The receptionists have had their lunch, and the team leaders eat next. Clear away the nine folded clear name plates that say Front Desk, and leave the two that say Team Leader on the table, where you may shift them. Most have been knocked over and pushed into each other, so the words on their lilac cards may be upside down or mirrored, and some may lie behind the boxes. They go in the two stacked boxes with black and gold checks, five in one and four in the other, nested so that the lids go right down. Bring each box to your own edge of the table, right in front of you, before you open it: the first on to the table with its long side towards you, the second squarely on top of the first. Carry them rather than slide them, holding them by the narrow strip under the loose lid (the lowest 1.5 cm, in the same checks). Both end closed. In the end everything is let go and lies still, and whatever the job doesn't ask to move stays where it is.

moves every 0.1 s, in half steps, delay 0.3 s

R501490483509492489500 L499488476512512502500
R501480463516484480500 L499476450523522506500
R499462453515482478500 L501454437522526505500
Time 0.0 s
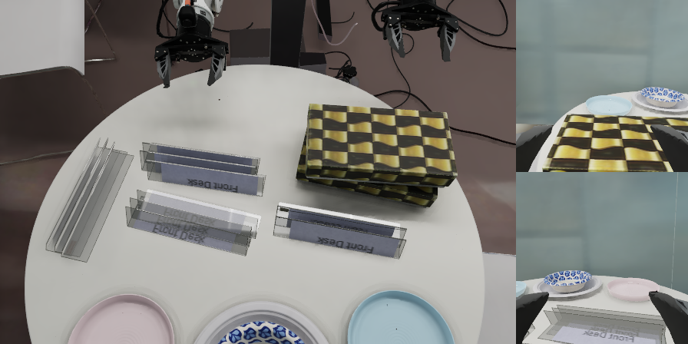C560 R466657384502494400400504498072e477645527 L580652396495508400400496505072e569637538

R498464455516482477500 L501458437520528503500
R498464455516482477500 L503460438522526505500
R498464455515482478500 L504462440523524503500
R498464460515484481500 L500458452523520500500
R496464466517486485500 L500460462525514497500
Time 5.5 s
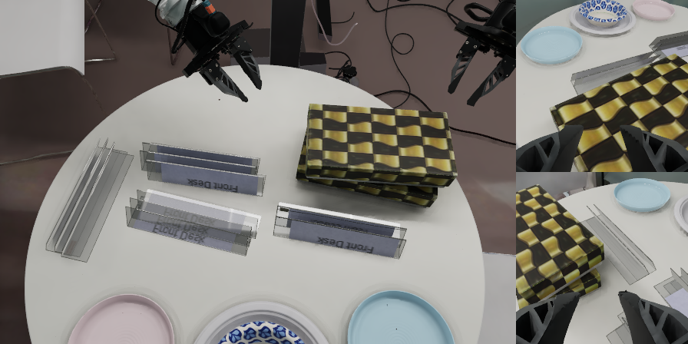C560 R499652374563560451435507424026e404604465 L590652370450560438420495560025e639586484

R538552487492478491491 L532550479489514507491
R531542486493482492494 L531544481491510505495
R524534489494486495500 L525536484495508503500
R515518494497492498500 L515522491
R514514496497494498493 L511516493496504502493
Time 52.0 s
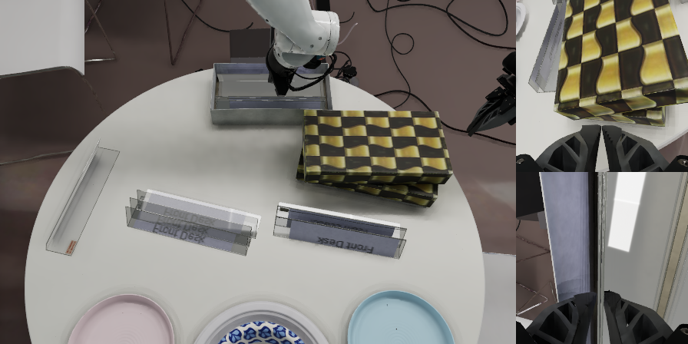C560 R507695425477588542500543410004e471579417 L601671366436570468501543590000e630603461

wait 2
R502492494
R506480487
R514450470e529450508
R519426457e536432513
R522406443
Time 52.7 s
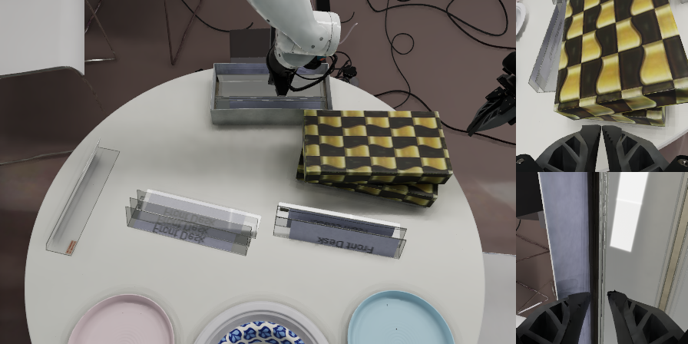C560 R507694425476587542499543410011e472577417 L601671366436570468501543590000e630603461

R523400442
R515440461
R507482482
hold
hold
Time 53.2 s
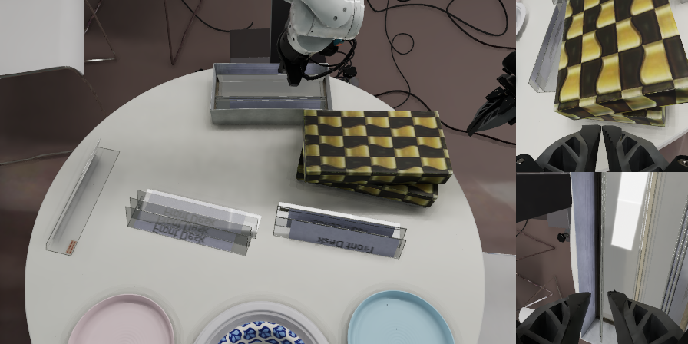C560 R512674415476587542499543410011e477565420 L601671366436570468501543590000e630603461

R501500480489500488500
R500500462477498477500
R501494457476498473500
R504494463476498473500
R505494461476498473500e440478511
R503494461476498473500e440482514
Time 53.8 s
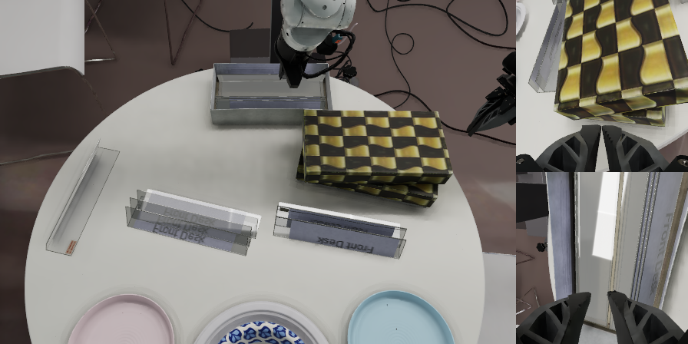C560 R512674409485594531504532405011e471561421 L601671366436570468501543590000e630603461

R500496459474500474500
R498498460474500474500
R503496461474498474500
R501494460474498474500
R501496460476498473500
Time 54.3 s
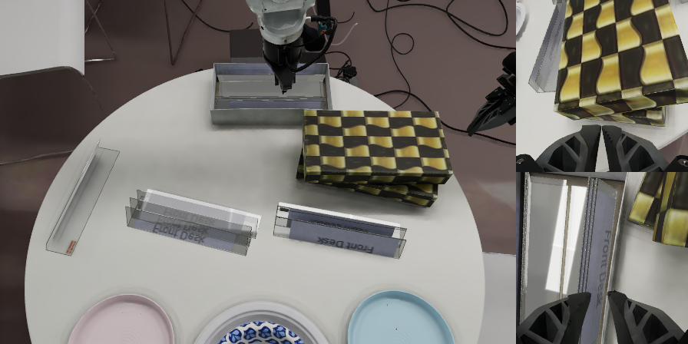C560 R513673397508599508511507401011e454558424 L601671366436570468501543590000e630603461

R498498460476498473500
R497500462474498474495
R499500463474498474495e441536517
R499502463477500474500e445542518
R501500463478500473500
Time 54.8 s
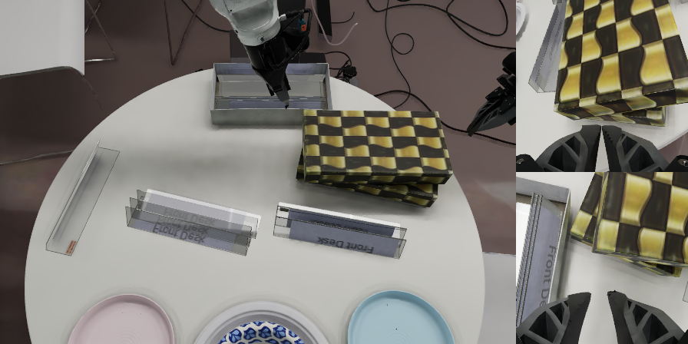C560 R514672385532593484512479403009e439561427 L601671366436570468501543590000e630603461

R499500479487500484500
R494504482487500487500
R500498474482500484500
R493504477487502484500
R495502483493500492500
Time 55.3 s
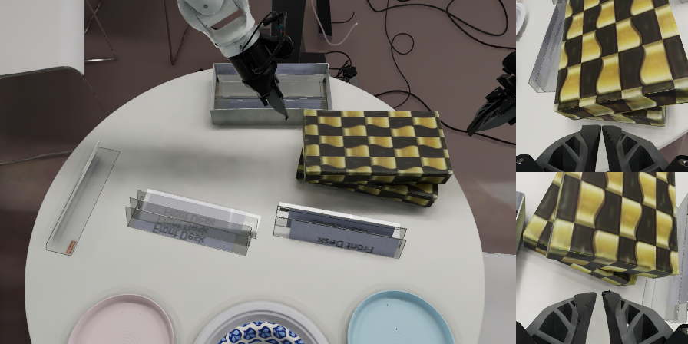C560 R515671376550580468507459409003e429568431 L601671366436570468501543590000e630603461

R494502485494500495496
R497500485491500493500
R495504483490502490500
R495504483492502491500
R494502485492502491500
